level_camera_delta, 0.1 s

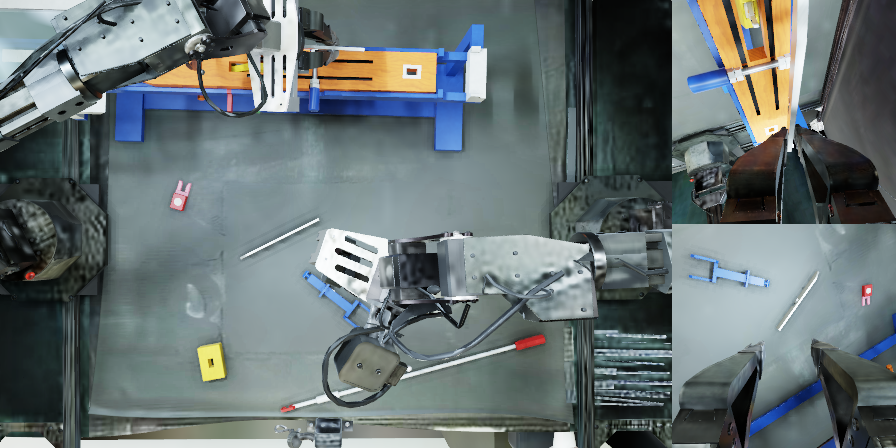R 12 592 -49, -40 91 -12, -86 -33 39, 34. L -7 590 223, 51 83 22, 2 -27 96, 3. Camera 839, 0 100 2, 100 0 0

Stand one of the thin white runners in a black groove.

R497501502503507494499 L500503497498499500497
